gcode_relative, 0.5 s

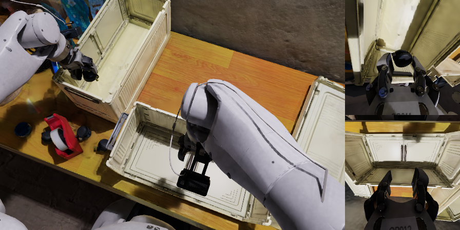R 325 -8 281, -19 -3 -98, -2 100 -2, 55. L 490 429 205, 17 -20 -96, 37 -89 26, 51. Camera 182 6 938, 33 12 -93, 35 -94 0

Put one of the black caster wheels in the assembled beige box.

T1 G91 G1 X0.0 Y0.0 Z0.0 A0.0 B0.0 C0.0 S56.4
T2 G91 G1 X-4.2 Y-26.2 Z-60.3 A-0.2 B2.3 C-11.9 S10.0
